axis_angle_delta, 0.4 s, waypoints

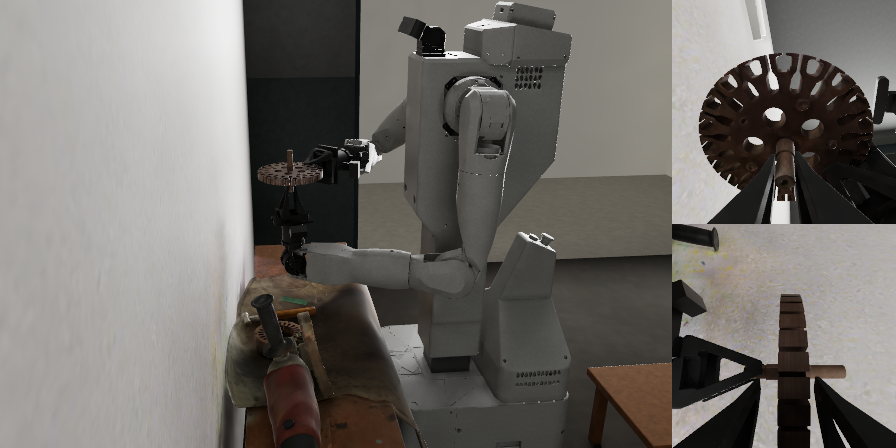R 436 90 444, 69 72 -1, 1 0 100, 45. L 483 115 405, 1 4 100, -99 -13 2, 17. Camera 547 1797 919, -10 -93 -34, -99 11 0

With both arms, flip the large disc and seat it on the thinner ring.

right position: -0.3 -1.3 0.0; rotation: -0.12 -0.26 -0.96 1.4; gripper: 4.6
left position: 0.0 0.4 0.0; rotation: -0.23 -0.75 0.62 0.8; gripper: 0.0
